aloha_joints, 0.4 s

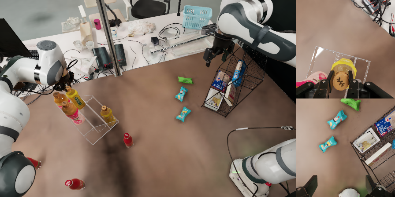R joints 8 -2 1 -93 -1 83 4, 497 -456 450, -16 -3 -99, 5 -100 2, 88. L joints -19 33 -1 -72 14 110 -68, 723 334 285, 15 16 -97, 70 -71 -1, 30. Camera 52 55 1047, 50 -17 -85, -31 -95 0
[-0.337, 0.572, -0.011, -1.265, 0.236, 1.926, -1.180, 0.34, 0.136, -0.027, 0.010, -1.628, -0.016, 1.441, 0.077, 1.00]

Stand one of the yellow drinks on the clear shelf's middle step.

[-0.340, 0.588, -0.009, -1.256, 0.236, 1.931, -1.194, 0.64, 0.136, -0.027, 0.010, -1.628, -0.016, 1.441, 0.077, 1.00]
